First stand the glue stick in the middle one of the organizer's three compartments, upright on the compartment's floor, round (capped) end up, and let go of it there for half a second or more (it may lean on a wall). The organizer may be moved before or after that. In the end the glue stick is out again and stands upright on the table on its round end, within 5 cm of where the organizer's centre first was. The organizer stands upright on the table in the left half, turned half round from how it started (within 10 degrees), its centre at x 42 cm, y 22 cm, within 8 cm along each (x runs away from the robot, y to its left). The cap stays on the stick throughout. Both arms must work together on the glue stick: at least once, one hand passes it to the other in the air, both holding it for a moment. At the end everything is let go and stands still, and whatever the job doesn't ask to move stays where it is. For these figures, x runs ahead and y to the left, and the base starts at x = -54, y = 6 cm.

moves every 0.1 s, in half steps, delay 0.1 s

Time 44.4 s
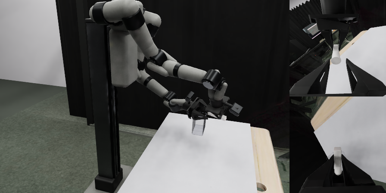C520 R591616511534585540440552440020e515551530 L582617519572508431438553442045e489573598

L506490494
L505492496497498499495
L505492496497498499495
L505492496499498498495
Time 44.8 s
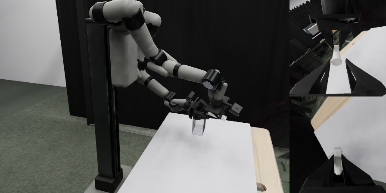C520 R591616511534585540440552440020e515551530 L583616518572508431439553442042e489573597

L503492497499500498495
L501494497500500500495
L500496500500500500495
L497500499500500500495
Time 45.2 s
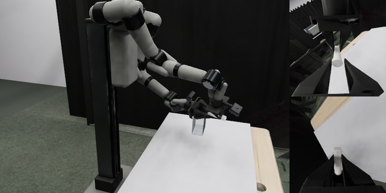C520 R591616511534585540440552440020e515551530 L583616518573507432439553441034e490573597

L497500499500500500495
L500496500500500500495
L500496500500500500495
L497502499500500500495
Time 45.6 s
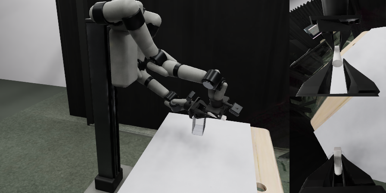C520 R591616511534585540439552440020e515551530 L583616518573507432439553441027e490573597

L499500498500500500495
L500498500500500500495
L500496500500500500495
L500500500500500500495
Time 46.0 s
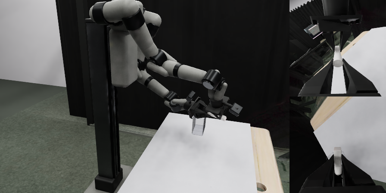C520 R591616511534585540439552440020e515551530 L583616518573507432439553441024e490573597

L500502500500500500508
L500498500
hold
hold
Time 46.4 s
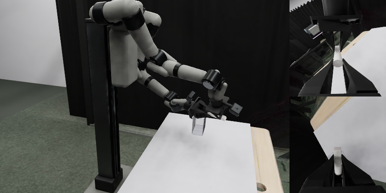C520 R591616511534585540439552440020e515551530 L583616518573507432439553441024e490573597

hold
R499498498500500500526
R500498500500500500526
R500500500500500500515
hold
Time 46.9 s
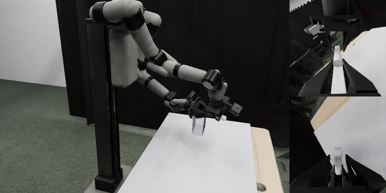C520 R591616511534585540439552440044e515551530 L583616518573507432439553441024e490573597

hold
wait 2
R499492496 L500498500
R498486492 L498498501
R494474483 L489496512501502502500
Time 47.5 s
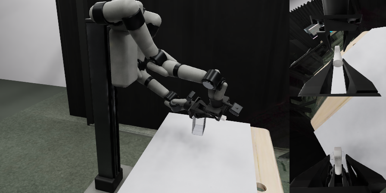C520 R592615511534585540440553440044e515551529 L583616518573507432439553441024e489573597

R489470472 L478494522
R481472475505500496506 L481490531513504508500e466466519
R477484487510500492506e470490474 L485500537526508515500e462462527
R469498495511500490500 L494498540531510517500
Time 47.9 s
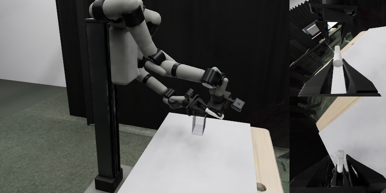C520 R591609507539582542442557442048e512550525 L581614520570513430436554445024e487570600

R473500507517500486500 L497498541533512519500
R472506505516500484500 L496502539534512521500
R470512504516500484500 L491508537534512521500
R471510507516500484500 L492506534533512519500
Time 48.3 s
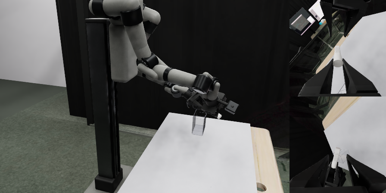C520 R587608508548571552449570450049e504554521 L582613528562537431426556463024e483566607

R472510503516500484500 L491502530531514519500
R474508504516500484500 L491500530531514519500
R473510502516502484500 L495500531533512519500
R475508506516502484500 L499494530533512517500
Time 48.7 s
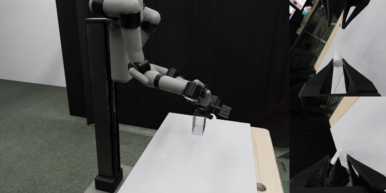C520 R583609510556557560459582460049e495559518 L580614534549561438415550483024e484565613

R473508507516500484500 L502492531531514517500
R475508506515500482500 L500494534533514517500
R473508502515500482500 L502494533533512517500
R472510505516500484500e444506457 L502492531531512517500
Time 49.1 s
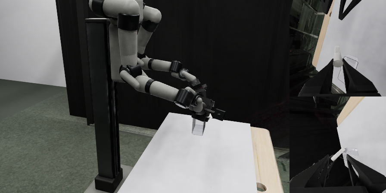C520 R579609512563541566471591472049e485562513 L579614540535579450409541501024e491563618

R472510505517500486500e448502456 L503492535533512517500e564478528
R468514504515500487500 L503490535533512517500e569476526
R470514504515500487500 L505490536533512517500
R471510509518500484500 L508492537533512517500
